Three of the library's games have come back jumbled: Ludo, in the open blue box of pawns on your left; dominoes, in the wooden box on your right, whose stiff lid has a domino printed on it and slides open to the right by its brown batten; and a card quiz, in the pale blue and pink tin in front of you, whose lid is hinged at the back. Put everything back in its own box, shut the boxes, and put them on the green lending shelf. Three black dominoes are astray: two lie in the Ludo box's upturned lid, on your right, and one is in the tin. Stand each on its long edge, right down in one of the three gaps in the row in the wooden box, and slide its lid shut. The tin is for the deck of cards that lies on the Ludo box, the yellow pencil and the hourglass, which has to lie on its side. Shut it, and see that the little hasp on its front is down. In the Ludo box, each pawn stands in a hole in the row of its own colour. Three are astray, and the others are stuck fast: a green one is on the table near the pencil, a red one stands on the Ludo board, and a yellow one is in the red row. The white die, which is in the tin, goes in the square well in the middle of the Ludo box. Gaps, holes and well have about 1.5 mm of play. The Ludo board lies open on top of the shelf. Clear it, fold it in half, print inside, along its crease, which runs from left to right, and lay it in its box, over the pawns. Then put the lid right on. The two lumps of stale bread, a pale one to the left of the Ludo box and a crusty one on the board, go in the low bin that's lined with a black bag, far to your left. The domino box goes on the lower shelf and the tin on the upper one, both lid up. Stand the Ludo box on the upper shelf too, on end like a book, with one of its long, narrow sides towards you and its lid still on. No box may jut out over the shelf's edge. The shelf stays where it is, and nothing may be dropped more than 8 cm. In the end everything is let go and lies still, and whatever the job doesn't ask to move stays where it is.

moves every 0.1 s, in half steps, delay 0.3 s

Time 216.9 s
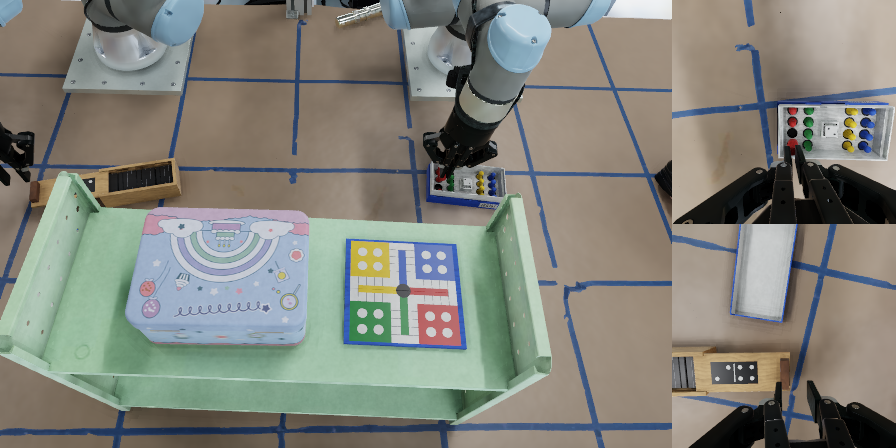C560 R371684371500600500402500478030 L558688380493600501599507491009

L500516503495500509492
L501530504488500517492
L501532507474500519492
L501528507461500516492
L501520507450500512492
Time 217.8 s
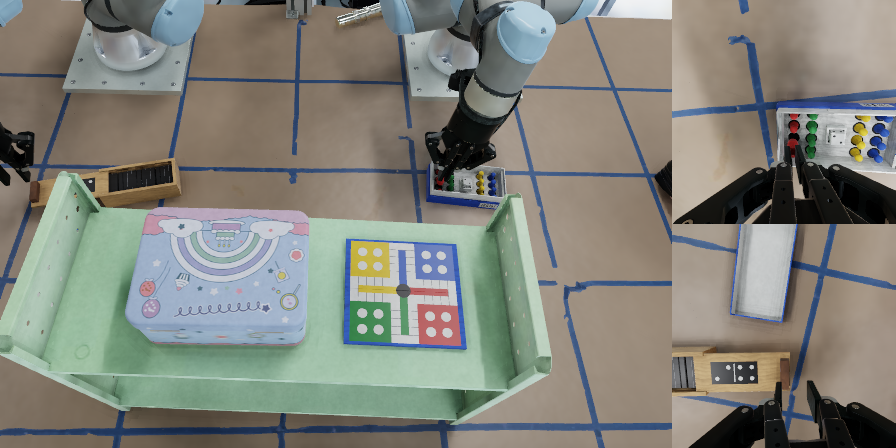C560 R371684371500600500402500478030 L558692381485598487598514489009

L500512503473500501492
L500512503484500500492
L498514501493500501492
L500512500
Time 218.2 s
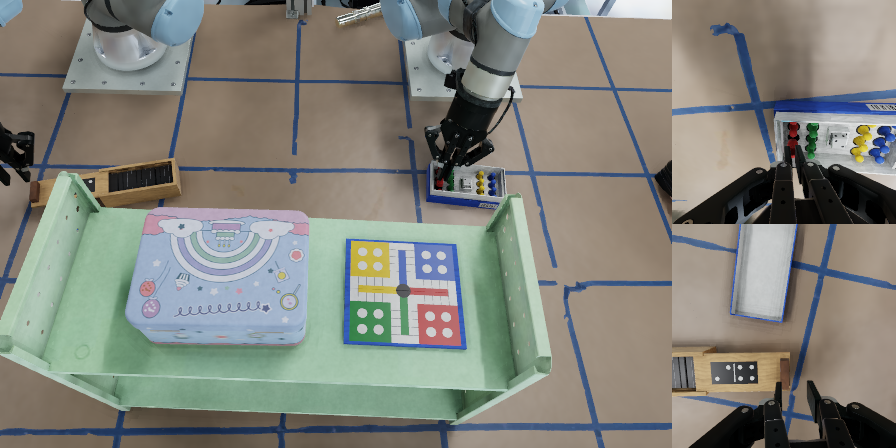C560 R371684371500600500402500478030 L559694382482592466598514486009

L500508500
L501506502
L501504504
L501502504
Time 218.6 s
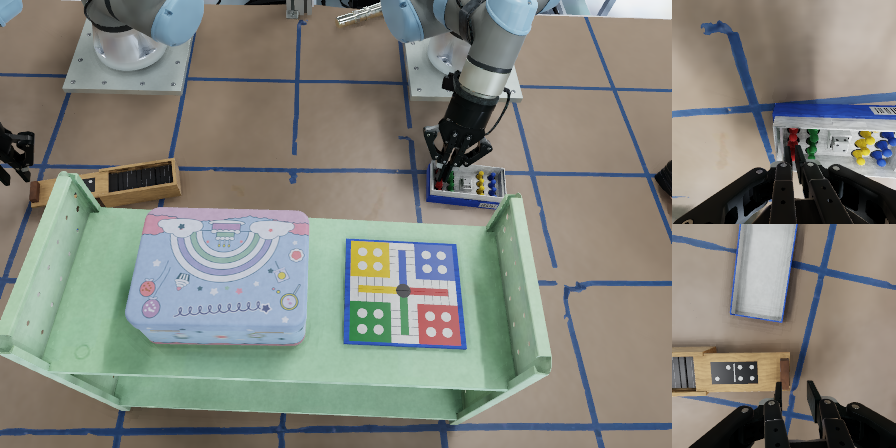C560 R371684371500600500402500478030 L558695382482591462598513485009

L499502506
L501500504
hold
L499500498514500499492
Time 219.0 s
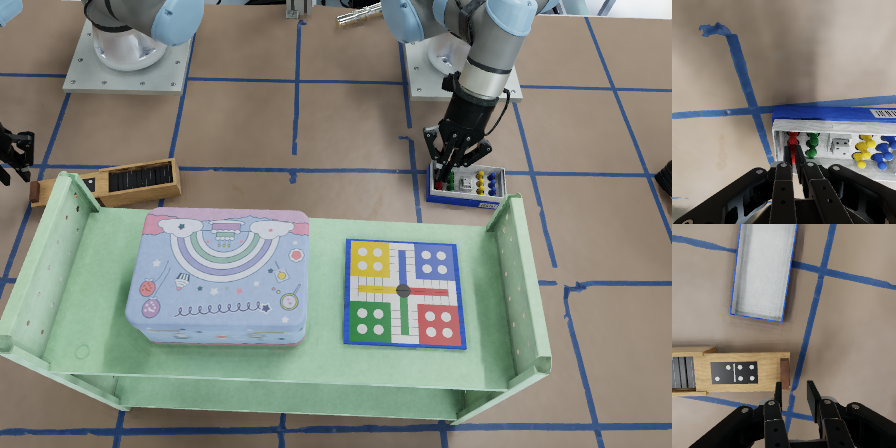C560 R371684371500600500402500478030 L559696383482591462598514485009

L499502496530500496492
L501500492545500495492
L500500490555500494492
L500500490560500495492
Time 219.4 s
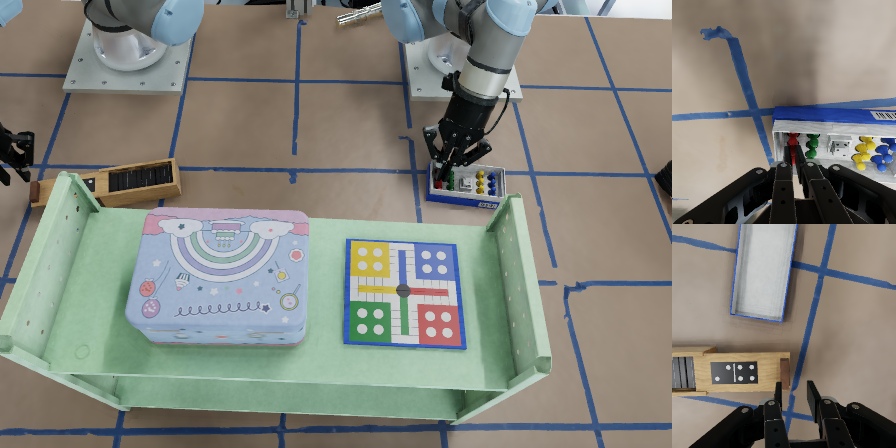C560 R371684371500600500402500478030 L558696383482591463598514486009

L498500491562500497492
L499500493547500498492
L499502496532500498492
L500500497519500498492
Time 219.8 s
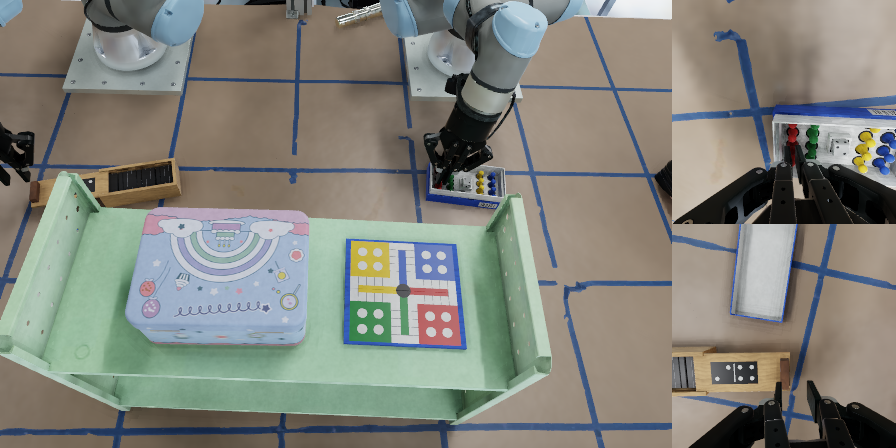C560 R371684371500600500402500478030 L559696382483597483598515489009

L500500497509500498492
L500500497504500499514
L499500498503500500507
L499500498500500500507
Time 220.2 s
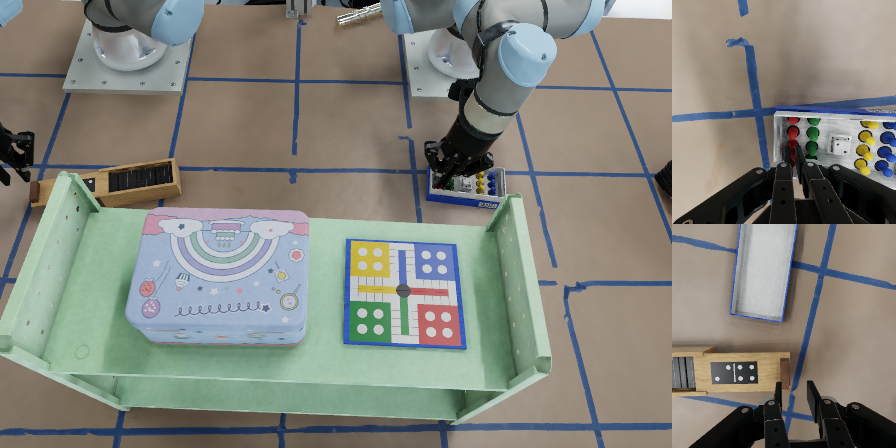C560 R371684371500600500402500478030 L558697381484599499598516491009

L499500498500500500507
hold
hold
hold
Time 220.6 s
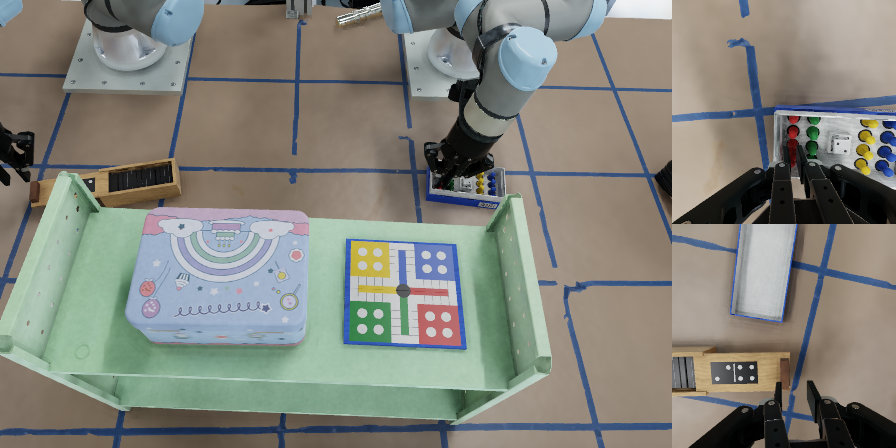C560 R371684371500600500402500478030 L558697381485599500598515491015

hold
hold
hold
hold
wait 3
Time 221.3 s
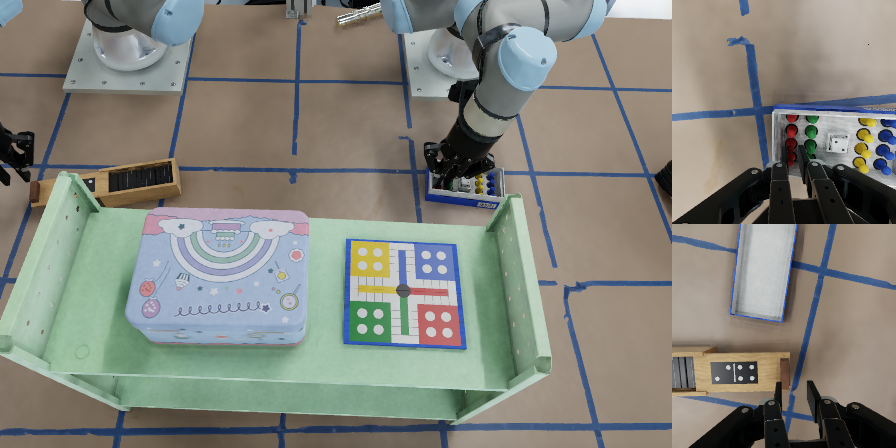C560 R371684371500600500402500478030 L558697381485599500598515491016

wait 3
L504472499500504500535
L507442497500506500535
L496400467491540495535
L482368437481574492535
L471342410473606489525
L459326392469630487511
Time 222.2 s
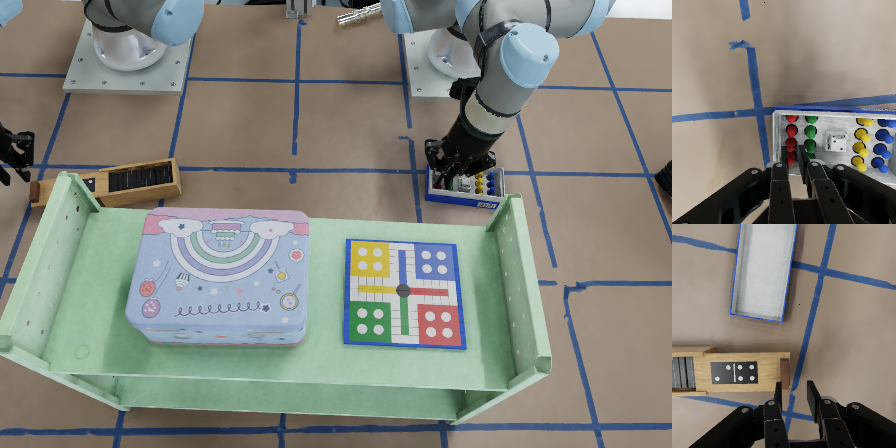C560 R371684371500600500402500478030 L559694381485599500598515490020

L454314383466642484500
L450310378465650482500
L449306374467652478500
L448306372468654477500
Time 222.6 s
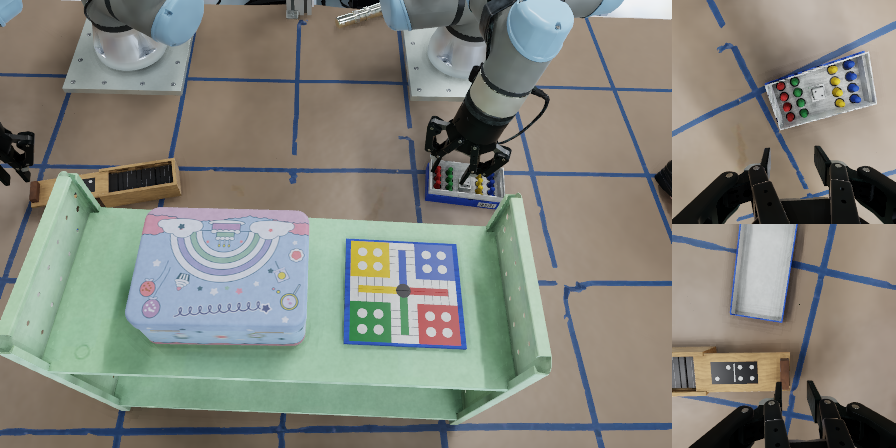C560 R371684371500600500402500478030 L556677372488599496587509452051

L448308372470654473500
L447310371470654470500
L445326365472654466500
L441342357474652465500
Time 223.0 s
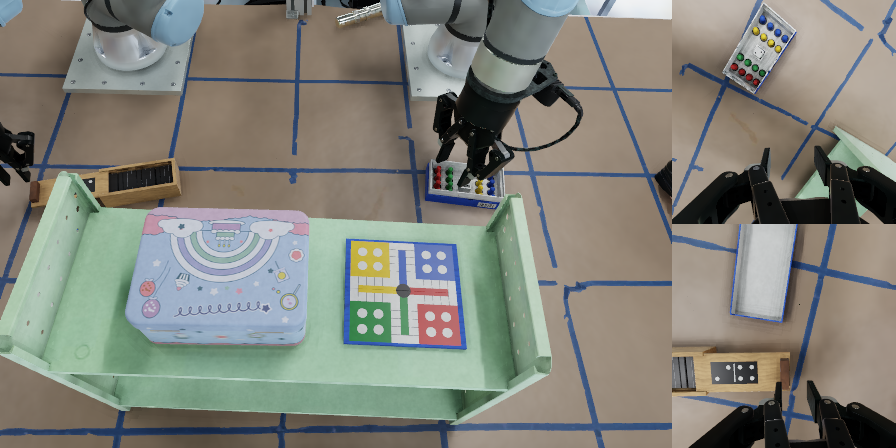C560 R371684371500600500402500478030 L550654357491599488542493410051

L434376340476652460500
L429404326476652458500
L423438310478652456500
L419464298479650452500
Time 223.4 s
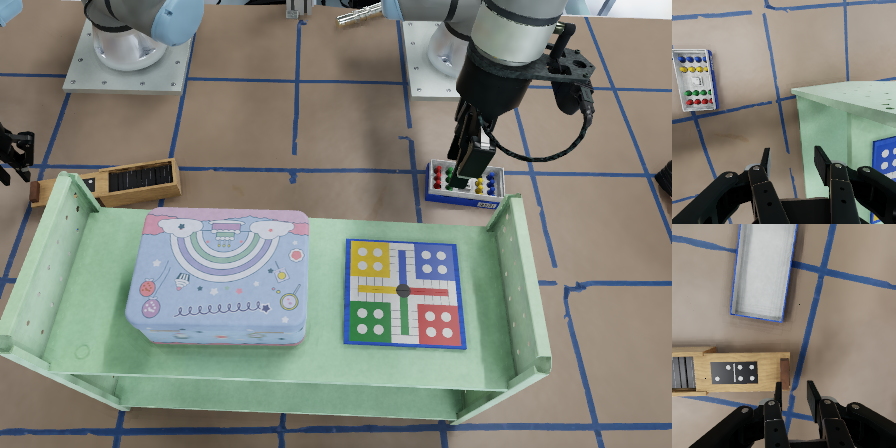C560 R371684371500600500402500478030 L544632340494598481478480404051

L418482297479646452500
L416494298479640452500
L427498325483620460500
L437502353485600466500
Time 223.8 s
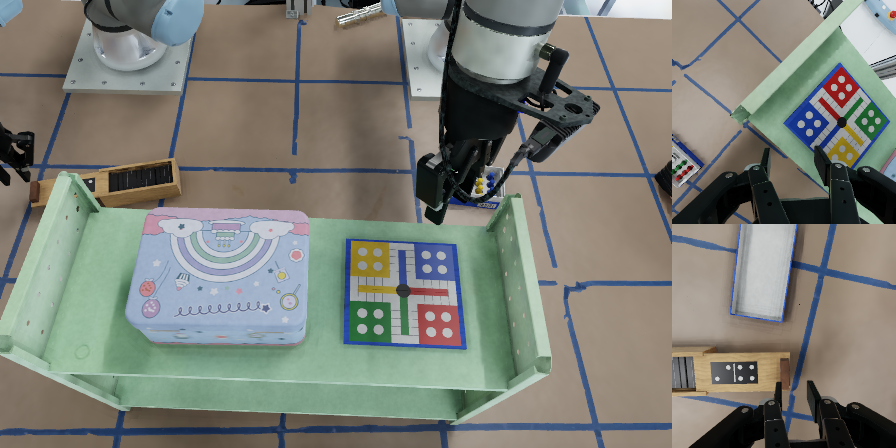C560 R371684371500600500402500478030 L535623318498597474423482439051

L457502399491568476500
L472502437493542485500
L485502466497522493500
L493502482499510496500
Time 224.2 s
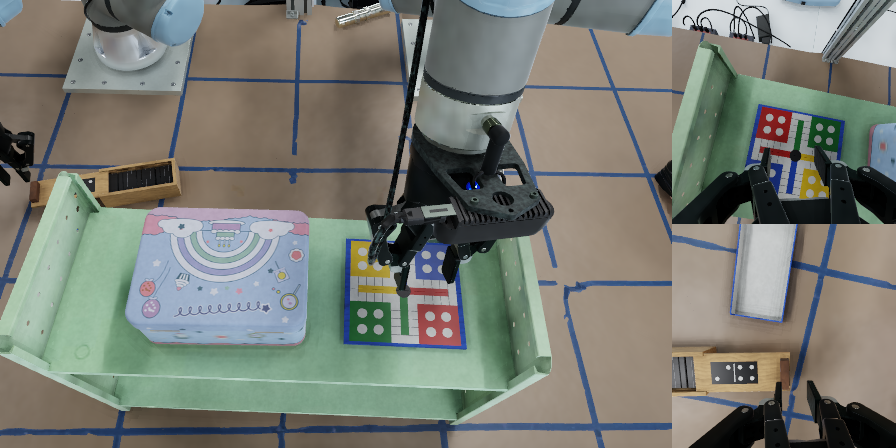C560 R371684371500600500402500478030 L527622297499595468401495487051

L495502491
L498502494
L497504497
hold
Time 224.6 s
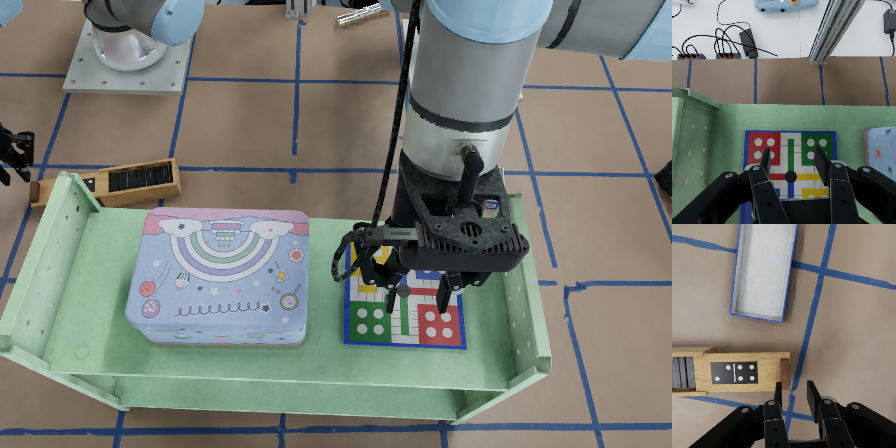C560 R371684371500600500402500478030 L524622291499594466400499501051

hold
hold
hold
hold
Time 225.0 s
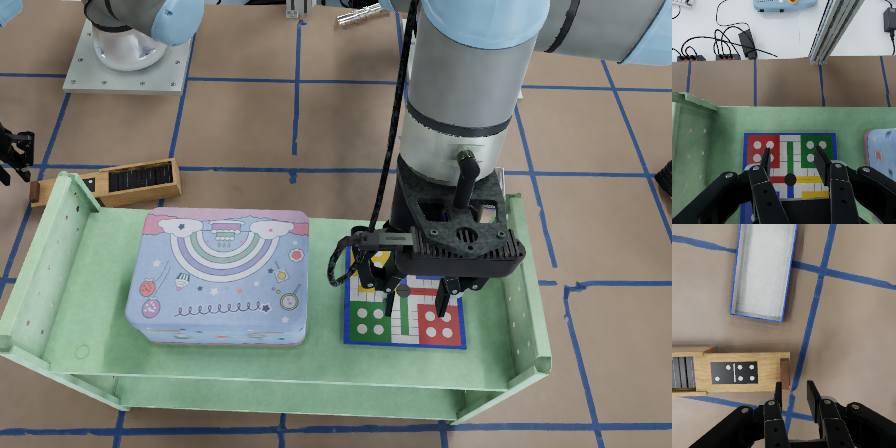C560 R371684371500600500402500478030 L524623291500594466400500502051

L502510483
L501522463
L500536443
L501544428
L501552438
L501554450
L500546469
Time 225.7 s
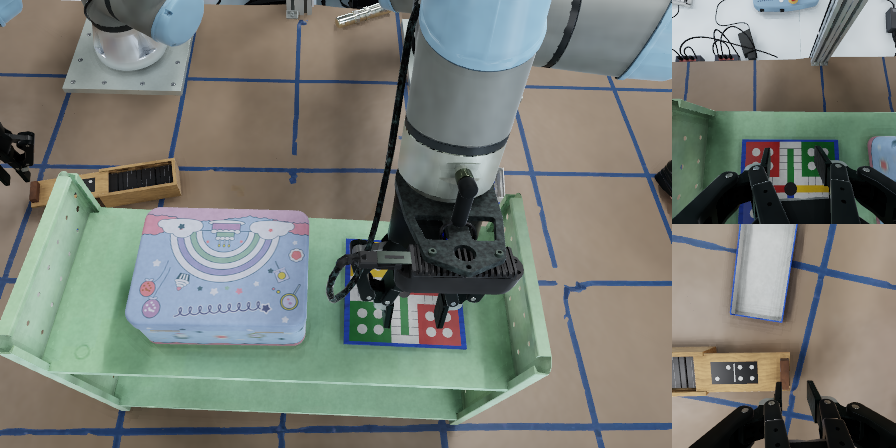C560 R371684371500600500402500478030 L524625287500594466400500501051

L501538482
L501524492
L502516496
L502510506
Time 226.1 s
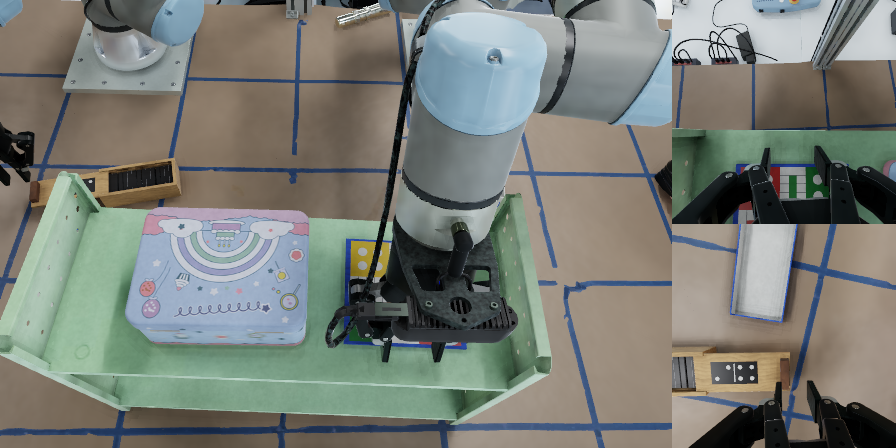C560 R371684371500600500402500478030 L524631281500594466400500501051

L501506514
L502504534
L503498552
L502494566
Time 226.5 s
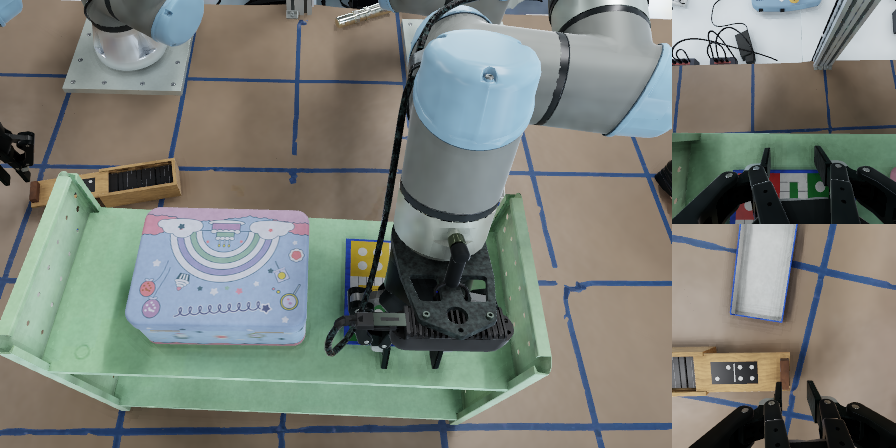C560 R371684371500600500402500478030 L524633280500594466400500501051

L500496577
L500496580
L500496580
L501496561
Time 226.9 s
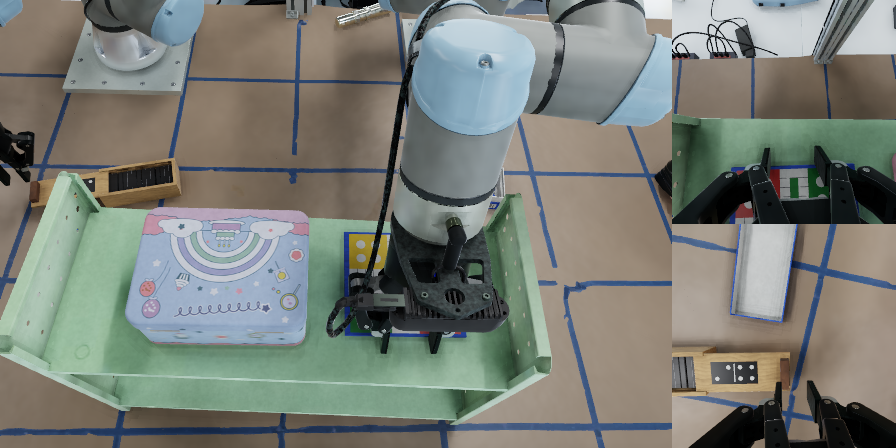C560 R371684371500600500402500478030 L524634286500594467400500501051

L501496540
L500496523
L502496512
L499496506
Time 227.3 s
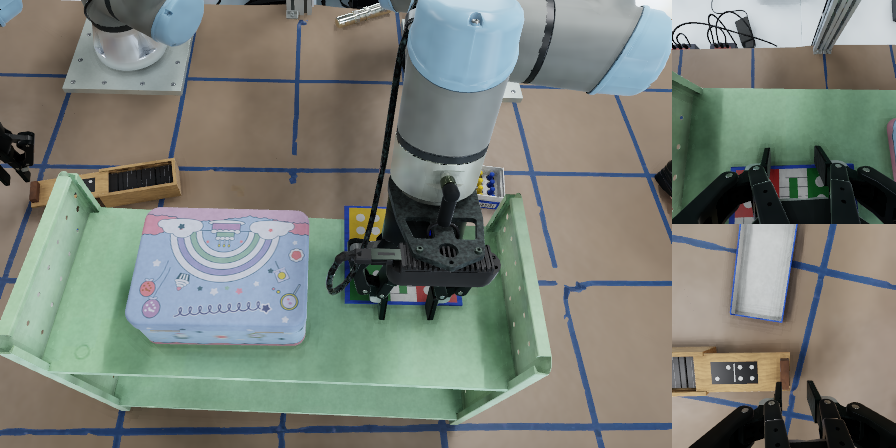C560 R371684371500600500402500478030 L524634294500594467400500501051

L500496503
L501496502
hold
hold
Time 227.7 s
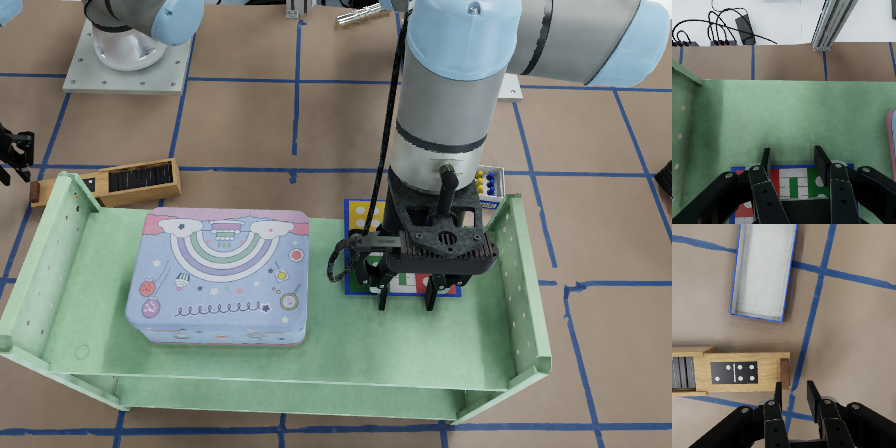C560 R371684371500600500402500478030 L524634296500594467400500501051

hold
hold
hold
L501478514496500501480
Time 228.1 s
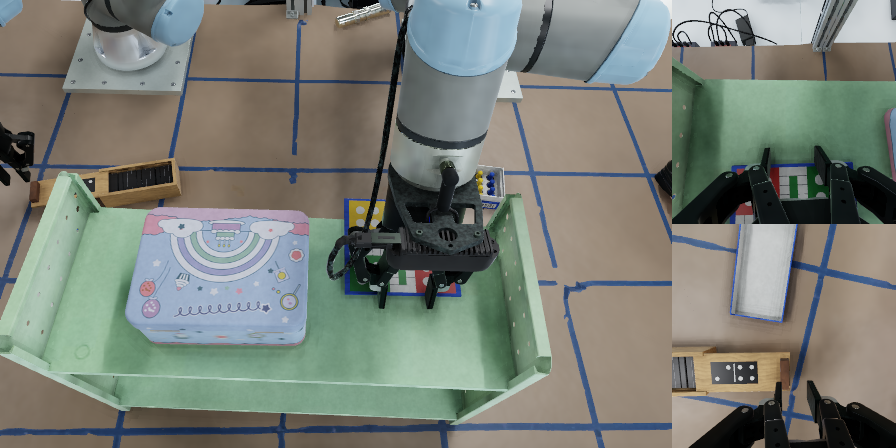C560 R371684371500600500402500478030 L524634297499594466400500501051

L500456528493500501480
L499450575474500500480
L498450615456500500490
L497456652440498499489
L497462675428498499500
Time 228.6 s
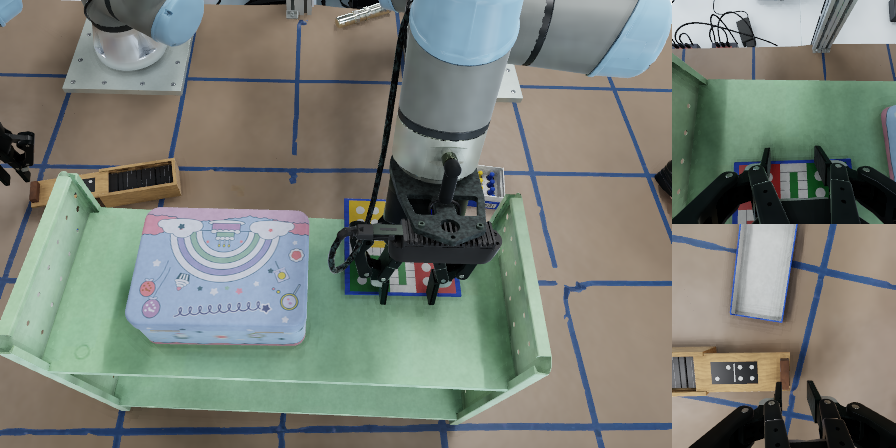C560 R371684371500600500402500478030 L524631298499594465400500501046

L499478686418496500500
L498494692409496502500
L501540656408496500500
L501546615427498502500
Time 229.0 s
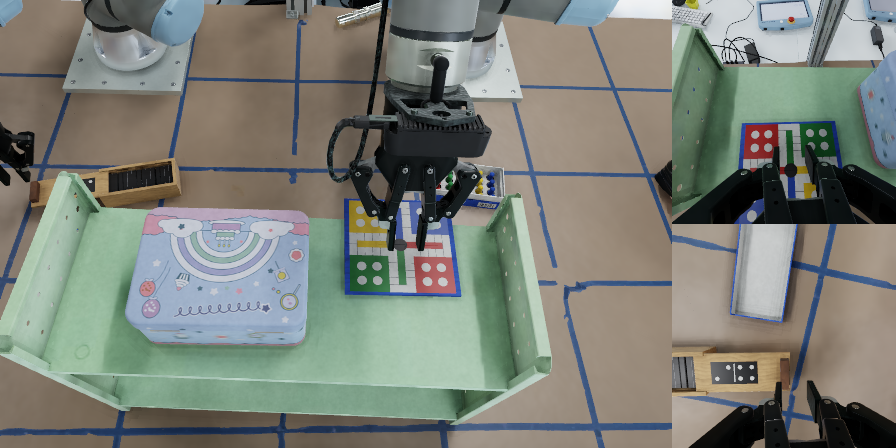C560 R371684371500600500402500478030 L524626314500583445400501501031

L501578581432498501500
L503572554447498502500
L503574516457498501500
L503566485466498499500
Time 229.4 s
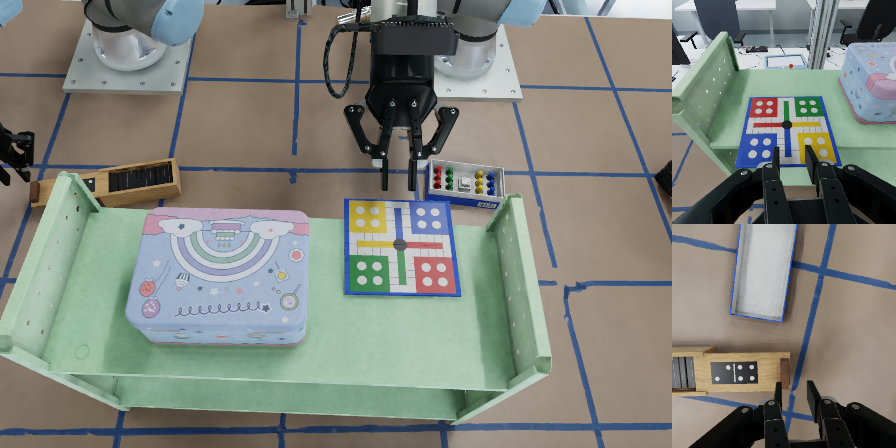C560 R371684371500600500402500478030 L524628332501559419400500500031

L501534466479500499500
L500506456489500499500
L500470459500500500500
L500442462507500499500
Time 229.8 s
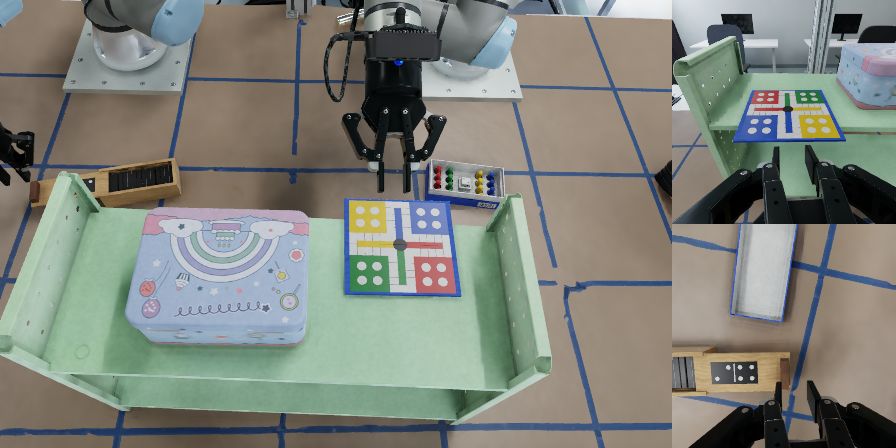C560 R371684371500600500402500478030 L524636335501542409400500499031

L499428457514500501500
L499420452517500502500
L501426440521500501500
L502434429524500501500
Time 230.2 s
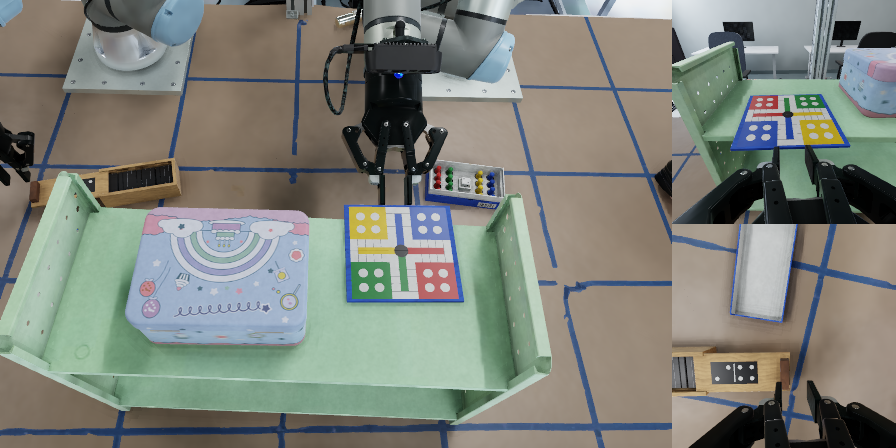C560 R371684371500600500402500478030 L524634330501540408400500499031

L501450419534500501500
L502466411542500502500
L502486411550500501500
L502502413554500500500
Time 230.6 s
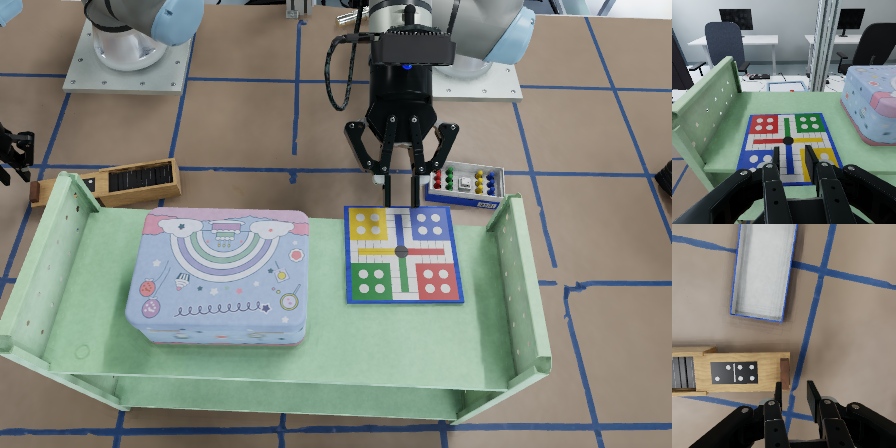C560 R371684371500600500402500478030 L524625323501547412400500499031

L501508438542500502500
L500510459530500502500
L500508477517500502500
L498506488508500501500
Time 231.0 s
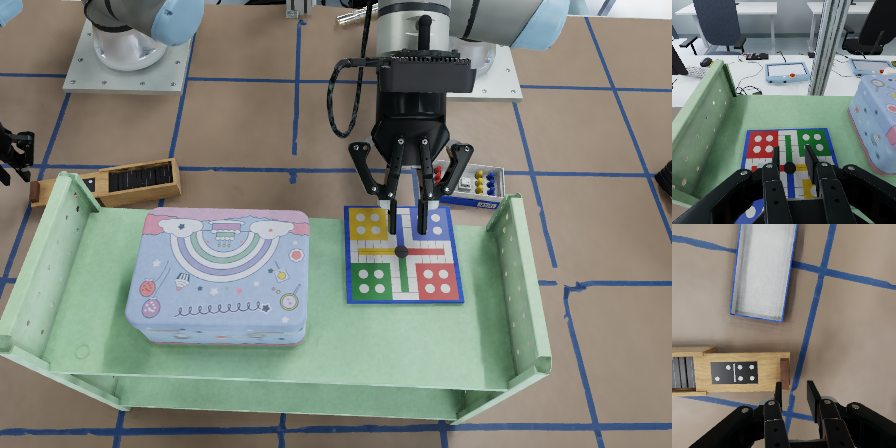C560 R371684371500600500402500478030 L524623312501563422400500499031

L499504493
L499504496
hold
hold
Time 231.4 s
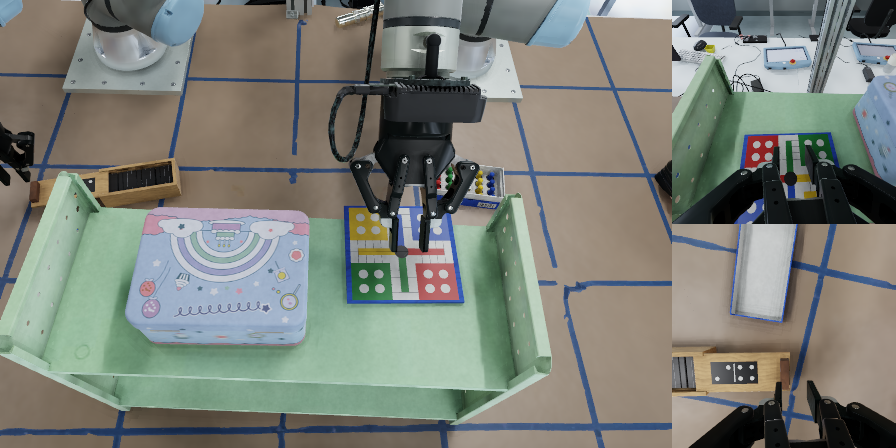C560 R371684371500600500402500478030 L524623308501570429400500499031

hold
hold
hold
hold
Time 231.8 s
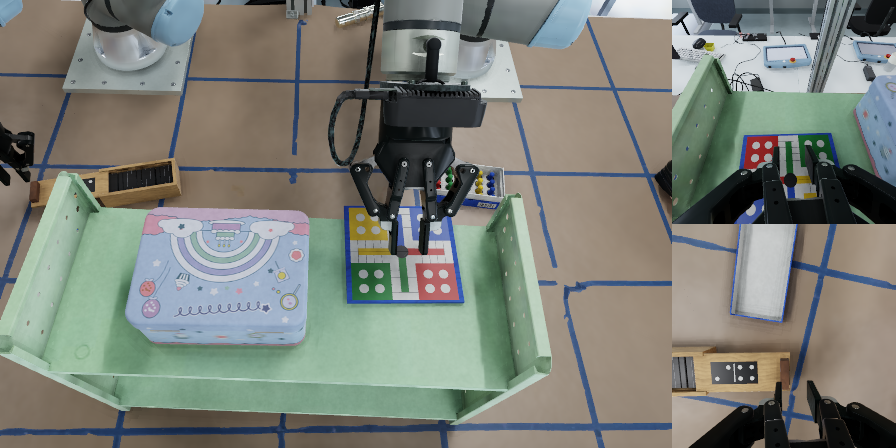C560 R371684371500600500402500478030 L524624308501571429400500499031

L500500500505514493540
L500500500513530487540
L499502498524556475540
L499498496533578468540
L498498494540598460540
L498498494544610456525
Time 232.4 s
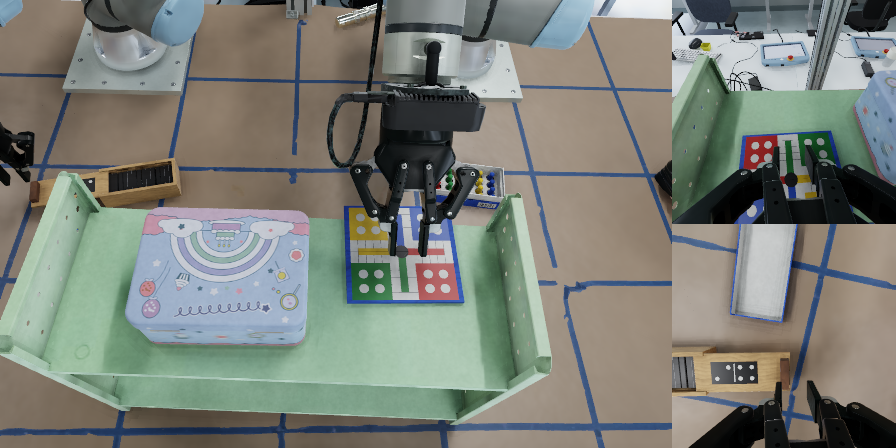C560 R371684371500600500402500478030 L524624308499572431400502504036

L499500493549618453511
L501502494552622453510
L501502494553624452500
L502502496553626452500
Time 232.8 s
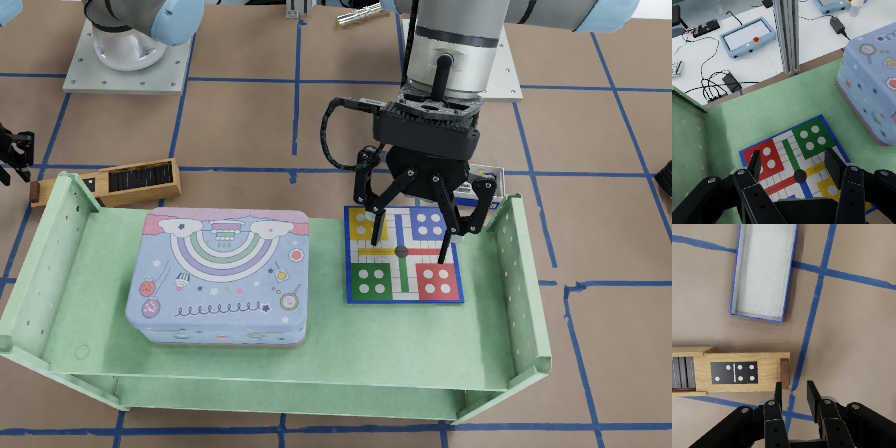C560 R371684371500600500402500478030 L524624307488583446410514541074

L502500496550620454500
L503500497549614455500
L502500499542598463500
L502500499534582470500
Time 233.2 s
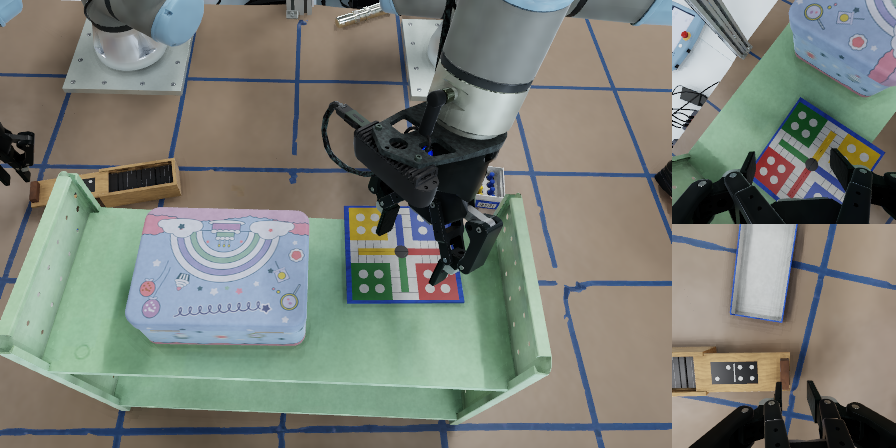C560 R371684371500600500402500478030 L524625306486595473446516583081

L502500499524556478500
L500500500516536487500
L500500500509520492500
L500500500505510496500
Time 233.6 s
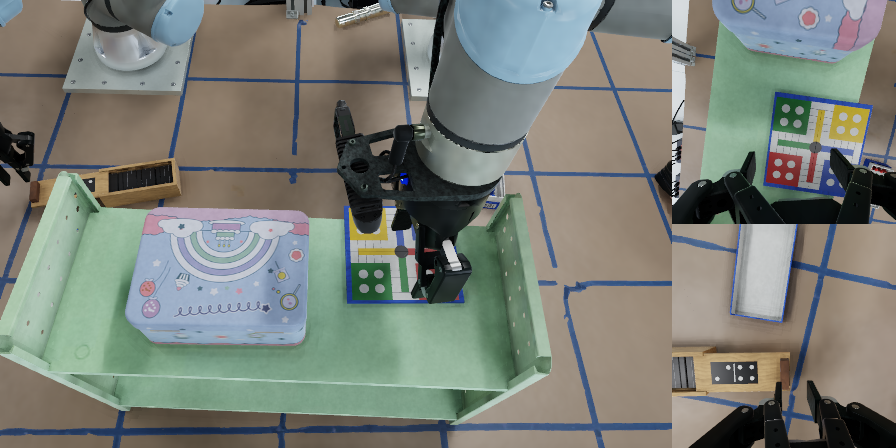C560 R371684371500600500402500478030 L524625305496600495487505599081

L500500503
L500500503
L500500503
L500500500
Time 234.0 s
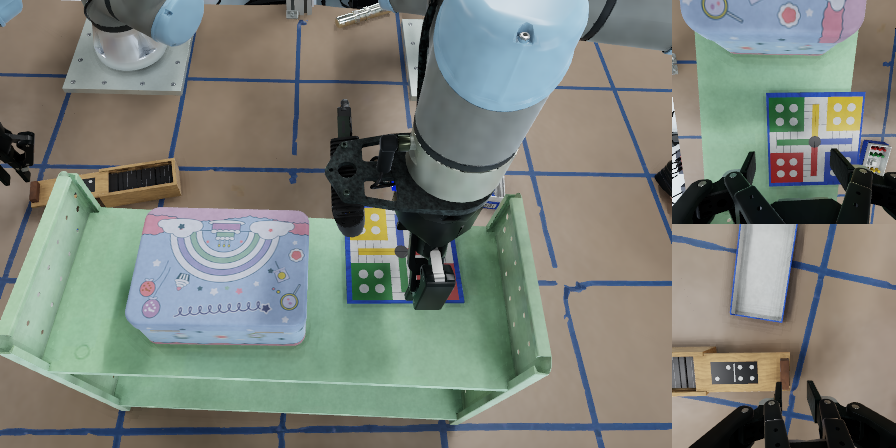C560 R371684371500600500402500478030 L524625305500600500498500600081

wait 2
L502520499
L503538497500498500500
L503558497
L504572499500496500500
L504568499
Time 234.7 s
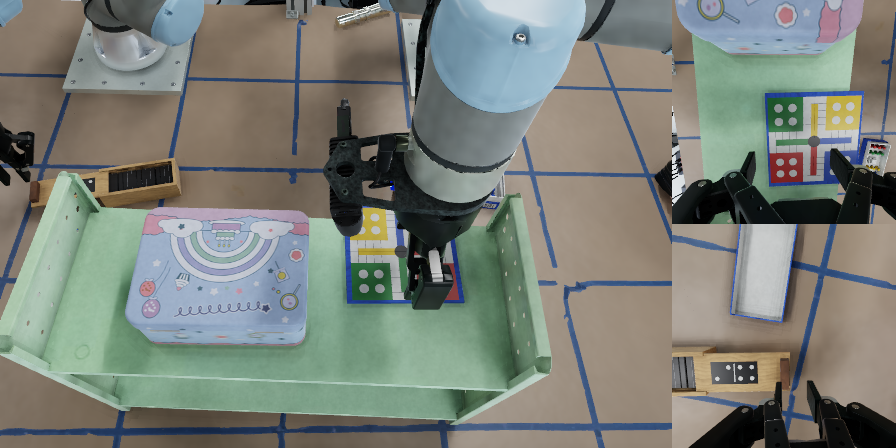C560 R371684371500600500402500478030 L524626305500600500499500600081

L504562499
L503546500
L503534500
L501520502
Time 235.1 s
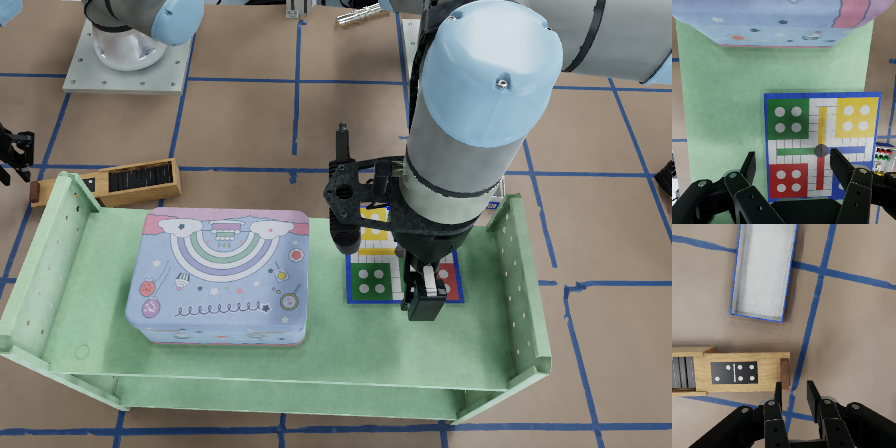C560 R371684371500600500402500478030 L524633305500600500498500600081

L501518502
L501516502503500500460
L501516502503500500460
L501518502503500500460
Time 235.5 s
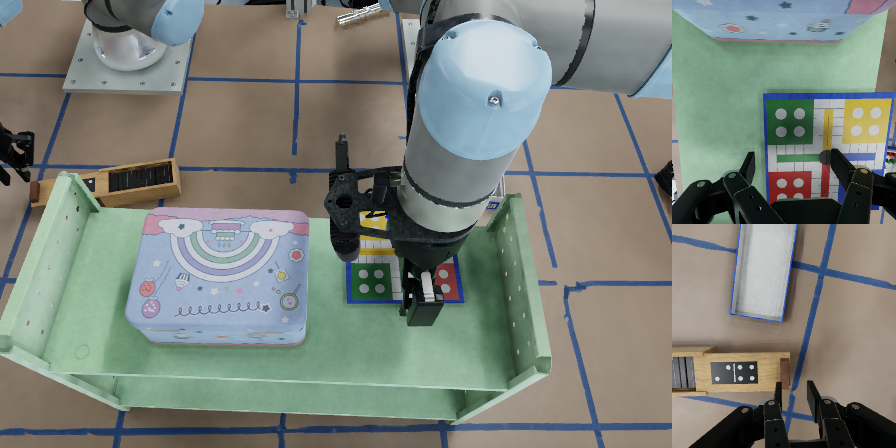C560 R371684371500600500402500478030 L525636305500600499498501600082

L501518502
L501512502502500499460
L501514502502500499460
L502518499502500499460
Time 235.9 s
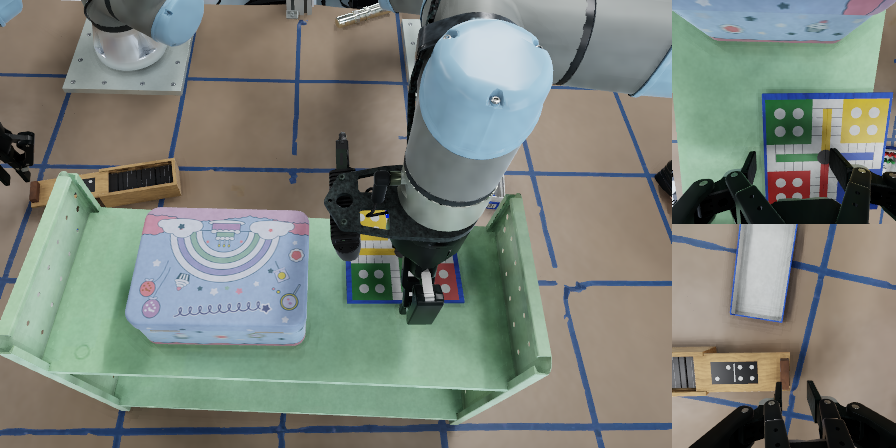C560 R371684371500600500402500478030 L525636305500600500498500600078

L500500500500500500460
L500500500500500500460
L500508500500500500463
L500506503500500500468
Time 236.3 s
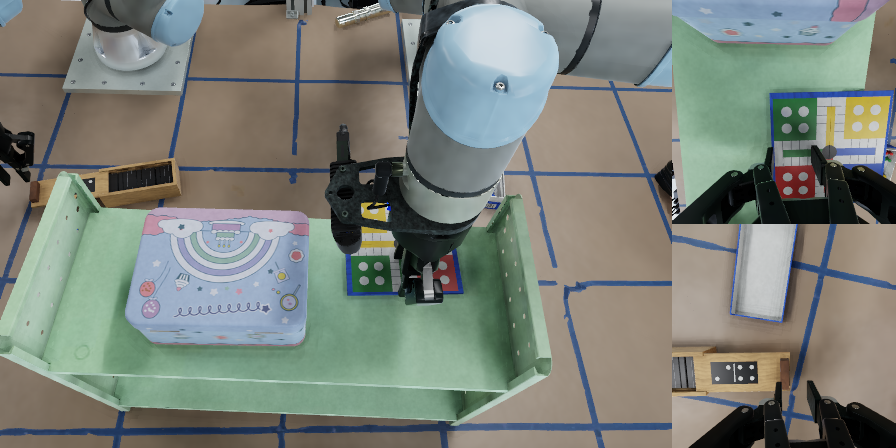C560 R371684371500600500402500478030 L525633305500600500498500600041

L501504502500500500476
L500504503502500499488
L501504504
L501502504
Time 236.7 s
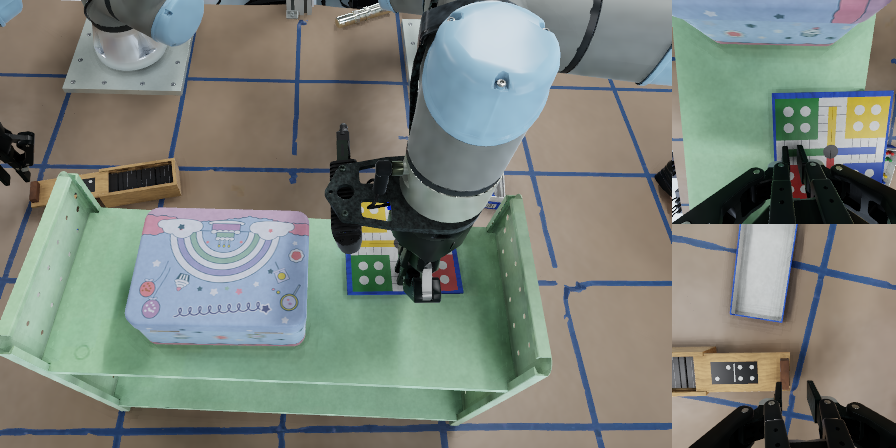C560 R371684371500600500402500478030 L525633305500600499498501600008

L500502503
hold
hold
hold
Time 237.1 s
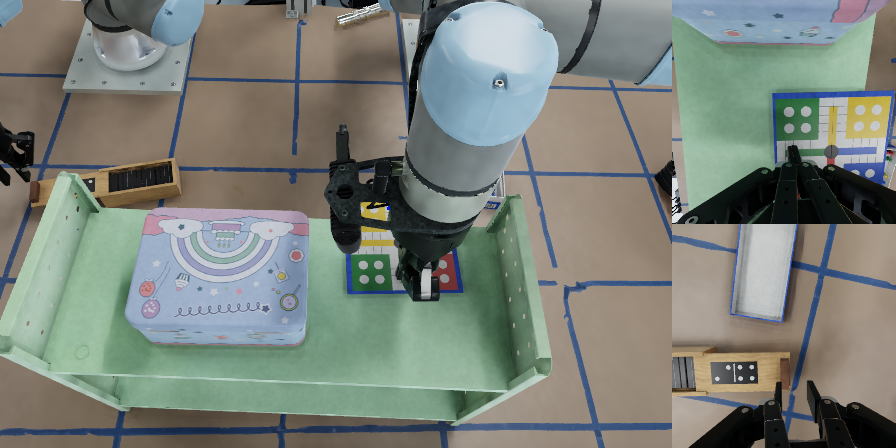C560 R371684371500600500402500478030 L525634305500600500498500600001

L499478506498496504530
L500452510497494505530
L496446542478468520530
L495440573462444536530
